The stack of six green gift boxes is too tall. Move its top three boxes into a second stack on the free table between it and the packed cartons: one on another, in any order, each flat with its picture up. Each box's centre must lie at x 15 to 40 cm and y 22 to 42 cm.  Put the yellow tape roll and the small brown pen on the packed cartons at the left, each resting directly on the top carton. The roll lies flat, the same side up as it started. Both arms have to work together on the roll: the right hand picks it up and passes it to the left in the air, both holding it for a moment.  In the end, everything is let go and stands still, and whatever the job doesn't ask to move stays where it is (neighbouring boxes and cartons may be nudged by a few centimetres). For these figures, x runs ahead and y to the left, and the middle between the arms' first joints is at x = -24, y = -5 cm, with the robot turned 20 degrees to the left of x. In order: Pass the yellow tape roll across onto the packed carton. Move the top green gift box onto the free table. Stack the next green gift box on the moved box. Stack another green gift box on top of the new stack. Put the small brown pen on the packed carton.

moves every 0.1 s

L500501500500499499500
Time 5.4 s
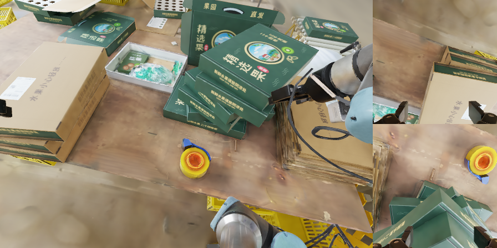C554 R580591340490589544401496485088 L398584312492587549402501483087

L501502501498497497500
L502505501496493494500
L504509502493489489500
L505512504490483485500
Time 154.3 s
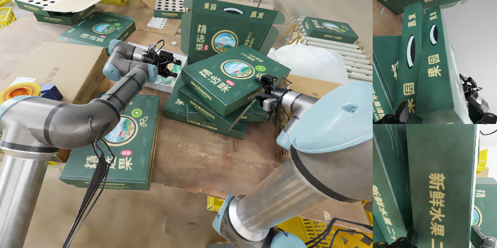C554 R590631401466544583475411537078 L506632424596520484516404476087

R496498504
R496498504
R496498504499500500490
R496498504
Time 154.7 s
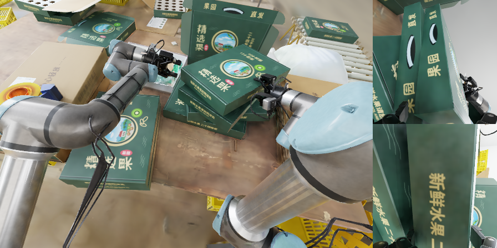C554 R589630402466544583474411537078 L506632424596520484516404476087

R497498504
R497498503
R498498502
R499499502
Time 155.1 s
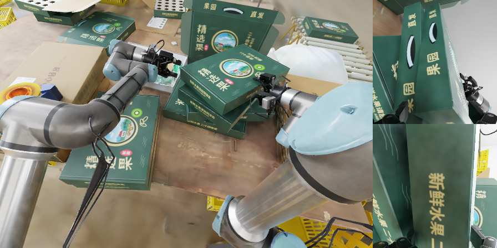C554 R589630402466545583474411538078 L506632424596520484516404476087

R499499501
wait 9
L505501500
L511503499
L513503499500499500500
L517506498
L520508498500498500500
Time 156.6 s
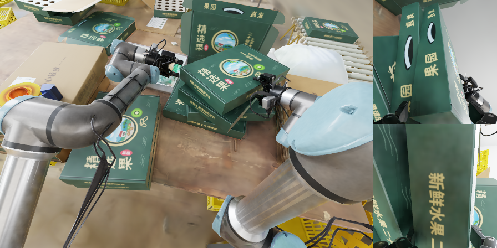C554 R589630402466545583474411538078 L509632424597520484516404476087

L522509497
L522509497500498501500
L519508498
L517508498
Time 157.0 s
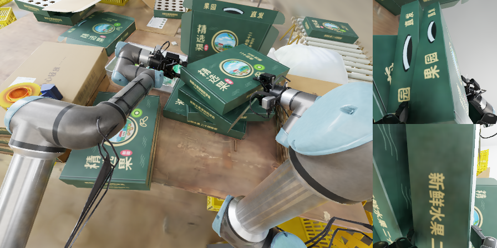C554 R589630402466545583474411538078 L514633423597521486517404476087

L515507498
L513507498
L511506499
L508505499500499500460
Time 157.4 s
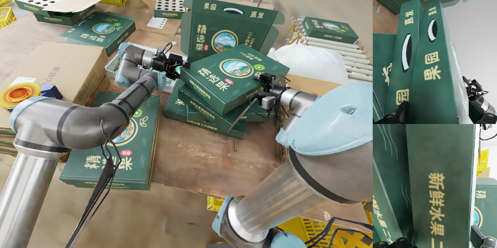C554 R589630402466545583474411538078 L517634422597521486517404476087

L505504500500499500460
L503503500500499500460
L502503500
L502501499500500500460
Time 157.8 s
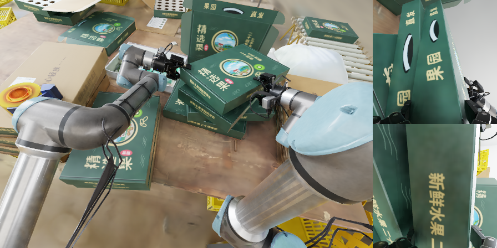C554 R589630402467545583474411538078 L517635423597521487518405476078

L502501499500500500460
L502501499500500500460
L502501499
L502501499
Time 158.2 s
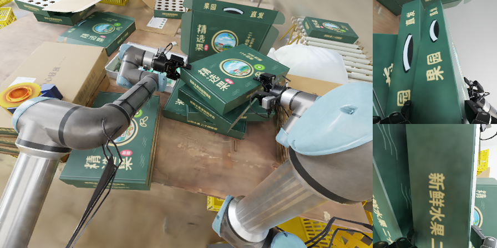C554 R589630402467545583474411538078 L517635423597521487518405476078

L502501499
L502501499
R497498500501500500490 L501498498
R496497499502500500490 L499495498501501501490
R495496498503500501490 L498493497
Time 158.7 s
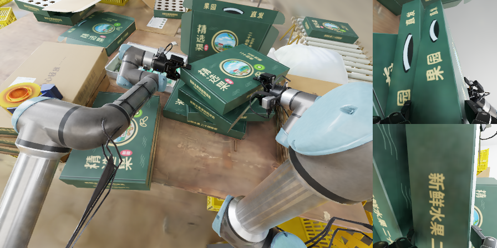C554 R589630402467545583474411538078 L517635423597521487518404476078

R494496498503499501490 L497492497502501502490
R493496498503499501490 L497491497503500502490
R493495498503499502490 L497490497503500501490
R494495498503499502490 L497490497503500501490
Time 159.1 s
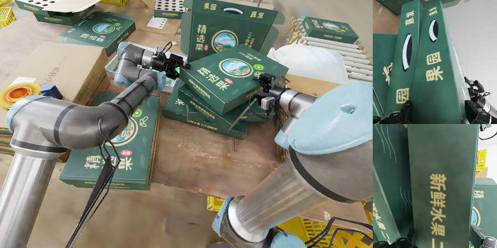C554 R588630402467543584475410536078 L516633422596523487519405475078

R494495498503499502490 L497490497
R494496498 L498490497502500501490
R495496498 L498491497
R495497498 L499491497502501501490
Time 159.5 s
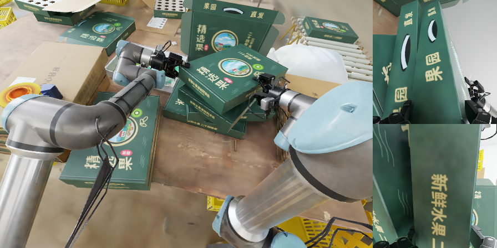C554 R587629402466542584476409535077 L515632422596524488520406474078

R495497498502499501490 L499491498
R495496498 L499492498503501501490
R495496498 L499492498
R496496499 L499492498
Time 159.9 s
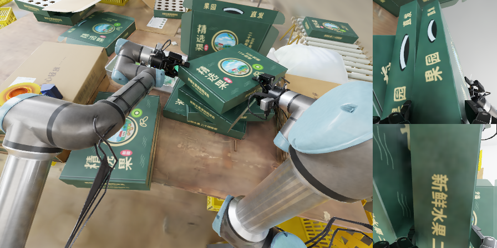C554 R586629401465541585477409534077 L515631421596525487521406473078

R496497499502500501490 L499492498
R496496499 L500492498
R496496499 L500492498
R496497499 L499493498502500500490
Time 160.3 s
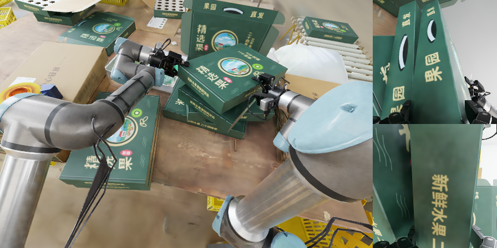C554 R586628401466540585478409534077 L514630421596526488521406472078

R496498499502499501490 L499493498
R495498499 L499493498
R495497499 L499492498
R496497499 L500493498502500501490
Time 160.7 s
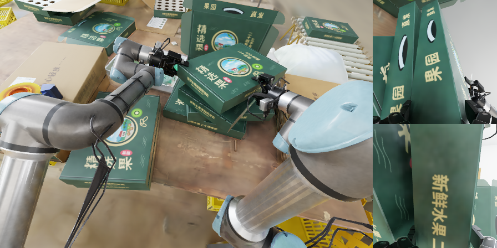C554 R586628401465539585478408533077 L514629421596526488522407472078

R496498499 L500493498
R497498499 L501494499
R497498499 L501495499
R498498499 L502496499
